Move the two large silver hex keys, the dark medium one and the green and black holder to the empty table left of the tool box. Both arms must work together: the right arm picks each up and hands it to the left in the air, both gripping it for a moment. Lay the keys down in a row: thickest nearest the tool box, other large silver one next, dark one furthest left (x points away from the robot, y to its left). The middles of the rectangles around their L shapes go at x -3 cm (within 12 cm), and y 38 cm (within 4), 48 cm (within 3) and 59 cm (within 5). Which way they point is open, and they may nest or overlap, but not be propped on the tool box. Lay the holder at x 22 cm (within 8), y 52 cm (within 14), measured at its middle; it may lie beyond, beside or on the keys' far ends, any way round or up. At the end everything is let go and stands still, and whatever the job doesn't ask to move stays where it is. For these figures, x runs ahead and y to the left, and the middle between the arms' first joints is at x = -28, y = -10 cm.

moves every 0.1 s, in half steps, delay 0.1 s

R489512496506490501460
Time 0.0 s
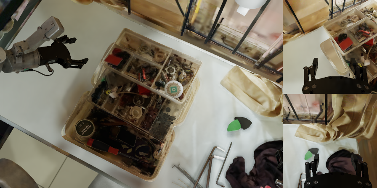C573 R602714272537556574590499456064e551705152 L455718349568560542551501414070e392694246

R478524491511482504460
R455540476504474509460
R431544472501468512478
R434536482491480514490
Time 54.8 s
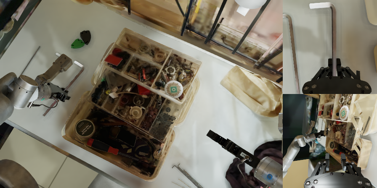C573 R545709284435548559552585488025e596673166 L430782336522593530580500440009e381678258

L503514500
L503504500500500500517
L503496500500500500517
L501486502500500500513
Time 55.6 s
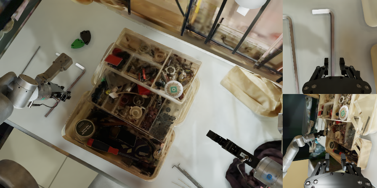C573 R546709284435549559552584488025e596672166 L430774336523592531580500440024e379676255

L489412488512502493500
L481416482514500489500e476466425
L473420478513500490500e482468419
L468440481513498490500
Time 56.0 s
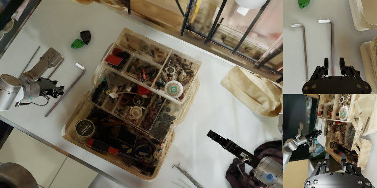C573 R545709284435548559552585488025e596672166 L428756334530587540580500440024e374669244

L471458484514500489500
L479482486506500495500
L490498490
hold
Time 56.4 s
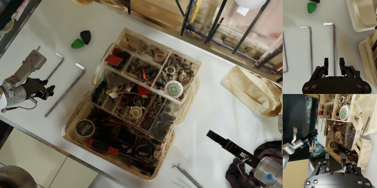C573 R545709284435548559552585488025e596672166 L424750332534583545580500440024e373665236

hold
hold
hold
hold
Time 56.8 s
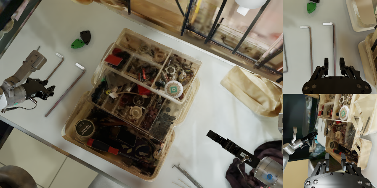C573 R545709284435548559552585488025e596672166 L424751332534583545580500440024e373665236

hold
hold
hold
hold
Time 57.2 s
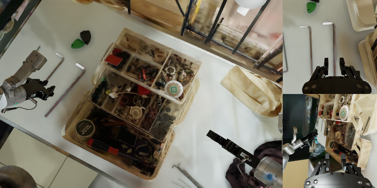C573 R545709284435548559552585488025e596672166 L424751332534583545580500440024e373665236

hold
hold
hold
hold
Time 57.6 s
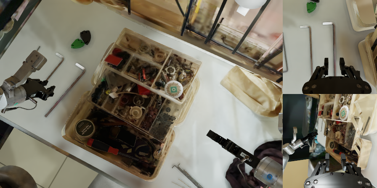C573 R545709284435548559552585488025e596672166 L424751332534583545580500440024e373665236

done
